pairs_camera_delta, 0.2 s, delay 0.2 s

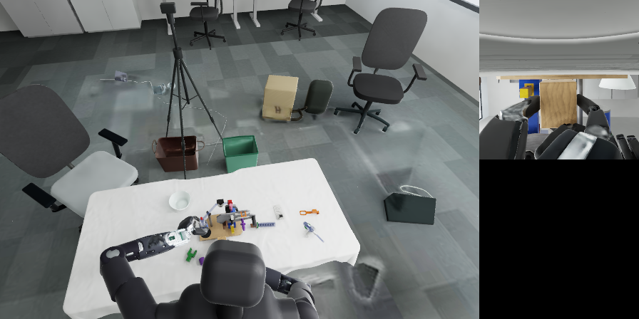R -85 411 1147, -15 -57 81, -99 12 -10, 41, tips 17 10 127, 21 80 147, 6 38 86, -11 34 83, -29 33 81. L -180 317 1130, 40 30 87, -63 -60 50, 40, tips -35 4 128, -35 75 145, -11 34 84, 6 36 82, 22 39 80. Camera 1186, 0 -63 -78

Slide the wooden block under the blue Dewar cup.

R: position x=-69 y=-9 z=+5 rotation rx=+0.6 ry=+0.7 rz=+0.5 grip=-41 thumb thumb_x=+0 thumb_y=+0 thumb_z=+0 | L: position x=+0 y=+0 z=+0 rotation rx=+0.1 ry=+0.1 rz=-0.1 grip=-40 thumb thumb_x=+0 thumb_y=+0 thumb_z=+0 index index_x=+0 index_y=+0 index_z=+0
